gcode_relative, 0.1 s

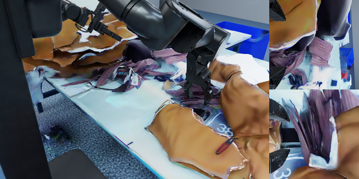R 449 -374 97, 25 3 -97, 10 -99 0, 69. L 479 223 214, 80 -13 -59, -16 -99 -1, 105. Camera -326 -849 657, 57 65 -51, 75 -66 0

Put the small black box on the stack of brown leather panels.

T1 G91 G1 X-0.9 Y-0.2 Z-13.0 A0.0 B0.0 C0.0 S69.6
